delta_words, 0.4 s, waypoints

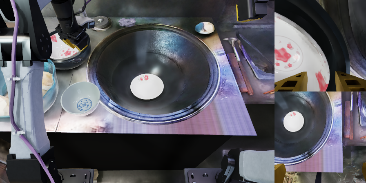R 268 217 337, -1 87 49, 100 1 0, 93. L -238 469 536, -1 100 1, 87 1 -49, 29. Camera 544, -1 82 57, 100 1 0

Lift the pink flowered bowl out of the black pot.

L down 2 near 3 tipnear 1 ccw 1 close 1
